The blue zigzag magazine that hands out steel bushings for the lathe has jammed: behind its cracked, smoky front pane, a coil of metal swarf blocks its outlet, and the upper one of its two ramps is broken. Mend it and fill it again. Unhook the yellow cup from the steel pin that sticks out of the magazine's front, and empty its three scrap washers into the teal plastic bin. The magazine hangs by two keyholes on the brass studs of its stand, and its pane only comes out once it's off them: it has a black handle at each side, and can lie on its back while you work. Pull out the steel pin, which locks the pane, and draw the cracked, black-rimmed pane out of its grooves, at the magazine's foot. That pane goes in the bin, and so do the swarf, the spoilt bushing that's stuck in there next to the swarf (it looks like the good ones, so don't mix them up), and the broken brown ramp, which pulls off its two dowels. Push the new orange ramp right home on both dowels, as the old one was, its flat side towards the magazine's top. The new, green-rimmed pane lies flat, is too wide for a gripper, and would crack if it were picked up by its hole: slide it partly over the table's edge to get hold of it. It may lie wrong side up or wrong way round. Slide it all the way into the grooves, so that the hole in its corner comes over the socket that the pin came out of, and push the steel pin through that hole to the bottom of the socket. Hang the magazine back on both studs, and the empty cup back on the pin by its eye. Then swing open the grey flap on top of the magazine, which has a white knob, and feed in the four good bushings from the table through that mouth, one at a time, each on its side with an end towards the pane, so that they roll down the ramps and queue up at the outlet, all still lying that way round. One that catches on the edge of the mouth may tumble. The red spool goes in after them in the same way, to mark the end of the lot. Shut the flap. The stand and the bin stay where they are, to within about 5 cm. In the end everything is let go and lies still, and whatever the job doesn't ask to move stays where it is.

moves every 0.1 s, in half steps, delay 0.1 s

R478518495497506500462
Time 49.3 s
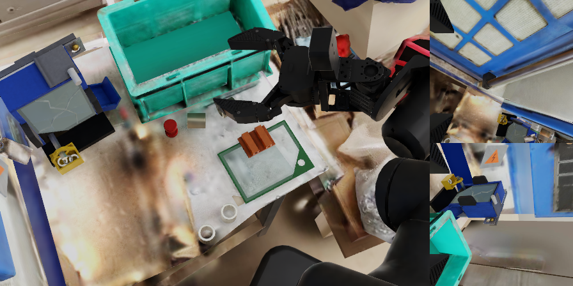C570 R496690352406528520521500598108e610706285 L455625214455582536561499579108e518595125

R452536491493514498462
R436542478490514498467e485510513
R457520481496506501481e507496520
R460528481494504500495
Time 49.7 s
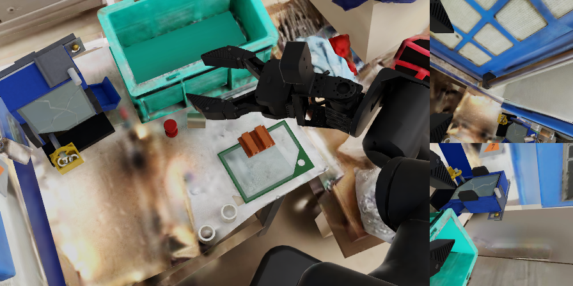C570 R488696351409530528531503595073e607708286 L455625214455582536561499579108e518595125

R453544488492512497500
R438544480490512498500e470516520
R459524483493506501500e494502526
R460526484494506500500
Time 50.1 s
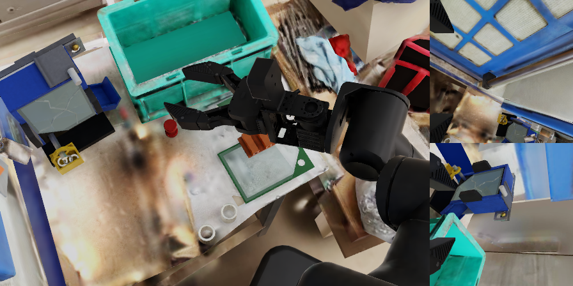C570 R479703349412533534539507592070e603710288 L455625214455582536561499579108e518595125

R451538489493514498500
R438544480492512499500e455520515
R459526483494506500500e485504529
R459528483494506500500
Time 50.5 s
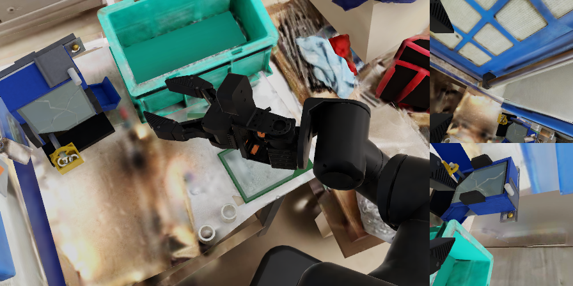C570 R470710348416536541547511588070e597713291 L455625214455582536561499579108e518595125

R450534488493512498500
R438544480490514498500e441520508
R459522485494508500500e471506525
R457526481496506498500
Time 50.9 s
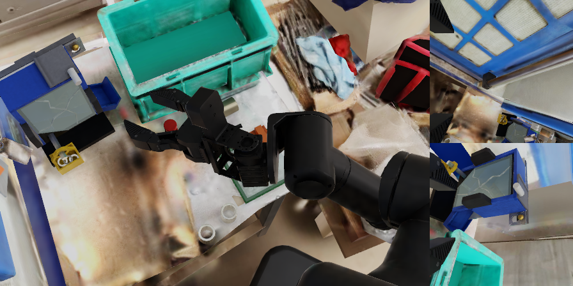C570 R461718345421539546555514582070e587715292 L455625214455582536561499579108e518595125

R449534486496512495500
R437542475492514497500e433512502
R459522483494508500500e467504523
R459524480497506497500
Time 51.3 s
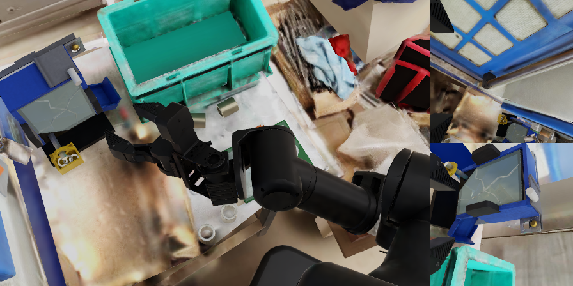C570 R452724342426543552563516576070e577717293 L455625214455582536561499579108e518595125

R452532484498512494500
R437540470493512492500
R460522481496508495500e456498519
R461518476498508494500e454496526
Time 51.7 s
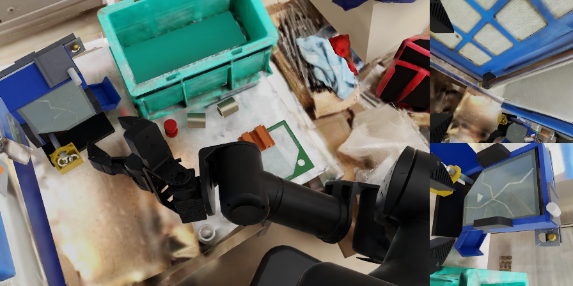C570 R444731339432547556569515571070e568718291 L455625214455582536561499579108e518595125

R454526474502510487500
R442528457498508489500
R460516471499506493500
R471512478499506493500e456490516
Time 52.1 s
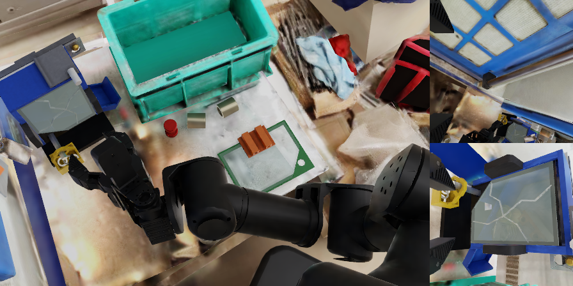C570 R436736334440552561575510565070e557717292 L455625214455582536561499579108e518595125

R473512478499506490500e457488526
R472508479502502490500
R476506481502502493500
R483506483500502494500
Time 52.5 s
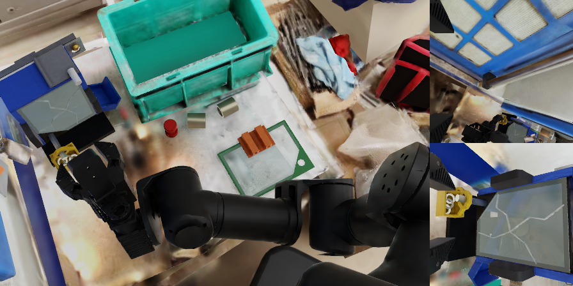C570 R431739331446556563578505562070e548715294 L455625214455582536561499579108e518595125

R485506486500502494500e475488526
R488504489e477488538
R488502495505502496500
R489502491
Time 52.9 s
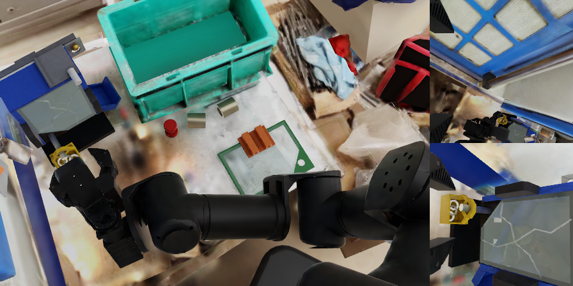C570 R429740328450558564579502561070e544713297 L455625214455582536561499579108e518595125

R487502488500502497500e479488518
R492502494e482488528
R493498501
hold
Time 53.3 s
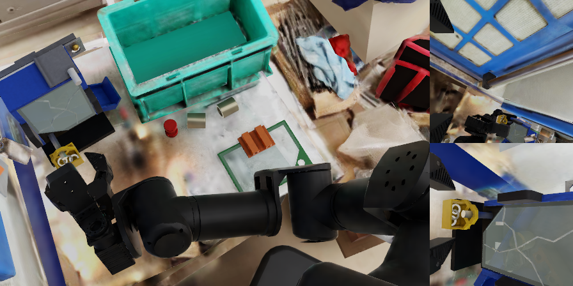C570 R427741326451559565580500560070e541712299 L455625214455582536561499579108e518595125

hold
hold
R489516518
R477532535
R475538548
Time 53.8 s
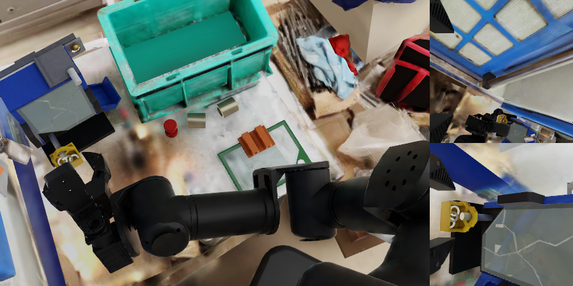C570 R425744329451558565580501560070e539711301 L455625214455582536561499579108e518595125

R474536549e475480535
R483522533e482480537
R492506518
R496500501502498499460
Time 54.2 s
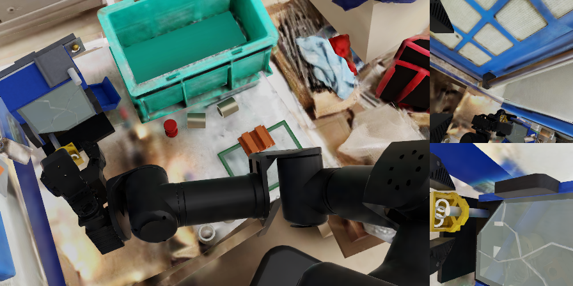C570 R421749335452558565580500559070e536708305 L455625214455582536561499579108e518595125

R499500498499500498460
R500500500500500500460
R500500500500500500460
R500500500500500500460
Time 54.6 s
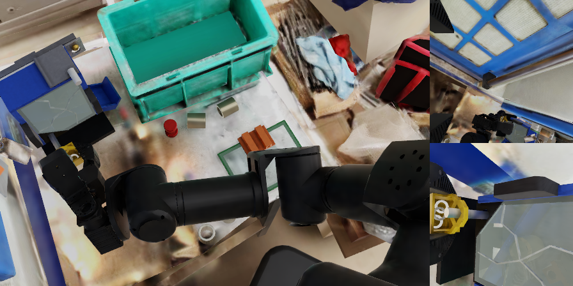C570 R421749335452559565580500560053e536708305 L455625214455582536561499579108e518595125

R500500500500500500460
R511498482
R522494468
R539476456506492500490e537510518
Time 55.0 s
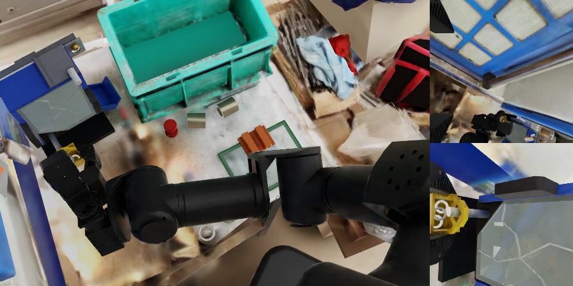C570 R423748334452559565581500559053e537708306 L455625214455582536561499579108e518595125

R549458456511486501490e551512532
R558432466520478502490
R562416474525472502490
R565408481527472503490
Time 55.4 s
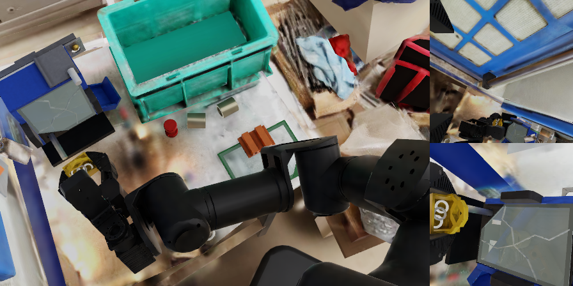C570 R433738326444551565573494568053e547710312 L455625214455582536561499579108e518595125

R564408479527472503490e576498540
R562410486528472502490e572494535
R564416495527474501490
R558424516530476495490
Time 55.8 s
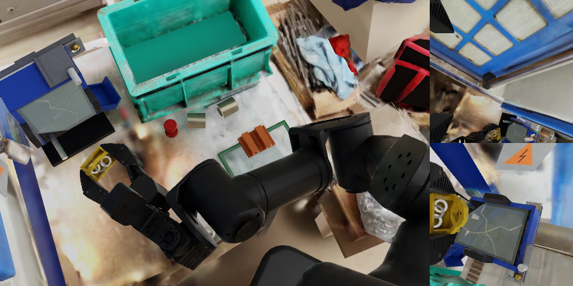C570 R445719323431538562559480578053e561708322 L455625214455582536561499579108e518595125

R552432530530478492490e557462557
R543444547530482492490e556460550
R540458556529486491490
R528472545522492492490
